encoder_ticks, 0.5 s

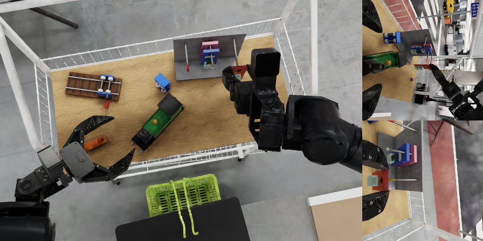R joints -23 -63 36 -131 -102 22 -71, 483 -242 188, 73 -9 -67, -14 -99 -2, 40. L joints 10 25 -4 -120 12 22 -55, 398 53 171, 38 -89 -25, -92 -39 0, 94. Camera 205 -27 979, 23 -6 -97, -24 -97 0
1785,1335,2461,552,883,2298,1238,40,2158,2334,2008,679,2187,2298,1425,94

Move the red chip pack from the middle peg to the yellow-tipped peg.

1749,1362,2467,600,880,2327,1250,0,2158,2334,2008,679,2187,2298,1425,94
